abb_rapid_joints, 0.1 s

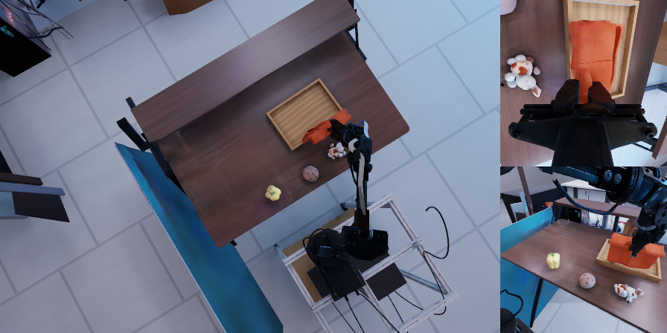R joints -34 6 8 21 57 38, 335 -165 141, 43 7 -90, 89 13 44, 9. Camera 239 168 1171, 11 -5 -99, -45 -90 0
MoveAbsJ [-34.1,5.9,8.3,21.4,56.9,38.3], vmax, fine, tool0;
g_MoveTo 8.9;

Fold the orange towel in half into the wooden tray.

MoveAbsJ [-32.7,9.9,7.2,22.1,54.0,37.9], vmax, fine, tool0;
g_MoveTo 0.0;
